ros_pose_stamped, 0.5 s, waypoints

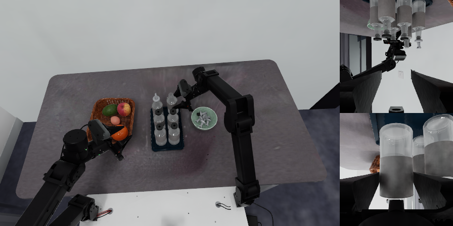R 449 -70 108, -9 83 -55, -99 -12 -1, 53. L 238 131 250, 57 -74 -34, 79 61 0, 50. Camera -93 -15 920, 51 -3 -86, -9 -100 -1
right_pose: {position: {x: 0.4491, y: -0.0699, z: 0.1084}, orientation: {x: -0.659, y: 0.583, z: 0.351, w: 0.319}}
right_gripper: {position: 0.0529}
left_pose: {position: {x: 0.2384, y: 0.1314, z: 0.2501}, orientation: {x: 0.362, y: 0.735, z: -0.252, w: 0.515}}
left_gripper: {position: 0.0498}

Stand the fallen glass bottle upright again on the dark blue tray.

right_pose: {position: {x: 0.4464, y: -0.0655, z: 0.0990}, orientation: {x: -0.654, y: 0.579, z: 0.367, w: 0.320}}
right_gripper: {position: 0.0125}
left_pose: {position: {x: 0.2382, y: 0.1312, z: 0.2499}, orientation: {x: 0.362, y: 0.735, z: -0.252, w: 0.515}}
left_gripper: {position: 0.0500}
